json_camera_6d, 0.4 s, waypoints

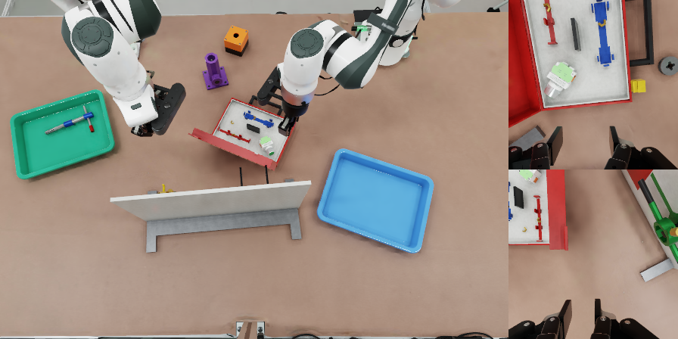R -257 -119 869, 4 30 95, -39 88 -26, 30. L 115 -136 1000, 2 36 93, 51 -80 30, 56. Camera 1043, -1 -33 -94
{"right": {"position": [-0.257, -0.119, 0.869], "rotation": [0.918, 0.366, -0.151, -0.394, 0.880, -0.264], "gripper": 0.030}, "left": {"position": [0.115, -0.136, 1.000], "rotation": [-0.858, -0.472, 0.201, 0.513, -0.803, 0.302], "gripper": 0.056}}

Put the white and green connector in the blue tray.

{"right": {"position": [-0.278, -0.126, 0.866], "rotation": [0.914, 0.378, -0.147, -0.405, 0.866, -0.293], "gripper": 0.030}, "left": {"position": [0.063, -0.117, 1.020], "rotation": [-0.709, -0.662, 0.243, 0.705, -0.673, 0.225], "gripper": 0.056}}
